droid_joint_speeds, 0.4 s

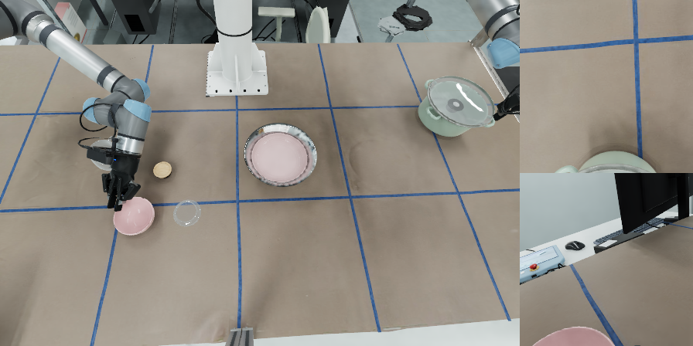R joints 29 -74 87 -60 47 101, 619 -384 75, 84 -30 -46, -43 -88 -21, 26. L joints -89 -86 -100 -82 -131 4, 446 834 234, -6 9 -99, -6 -99 -9, 87. Camera 857 24 807, -41 6 -91, 6 100 3

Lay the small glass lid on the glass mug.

[0.08, -0.12, 0.51, -0.33, 0.06, -0.08, 0.27, 0.00, 0.00, 0.00, 0.00, 0.00, 0.00, 0.01]
